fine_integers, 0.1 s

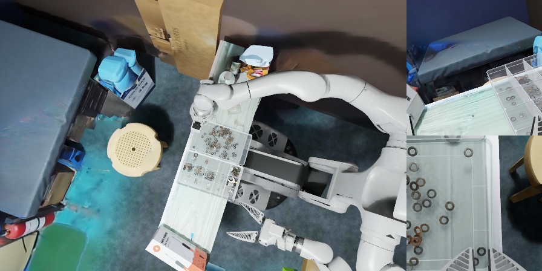R 639 -71 42, 3 16 -99, 100 2 4, 14. L 360 269 158, 93 2 -37, -11 -95 -30, 119. Camera 556 99 1278, 4 -9 -99, -94 -34 0
63914,-7080,4158,-21259,-21780,-2108,1447,35984,26917,15776,-24256,3825,-16322,11884

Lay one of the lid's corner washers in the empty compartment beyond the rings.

63979,-6989,4110,-21260,-21804,-2152,1350,35984,26918,15776,-24256,3825,-16322,11884
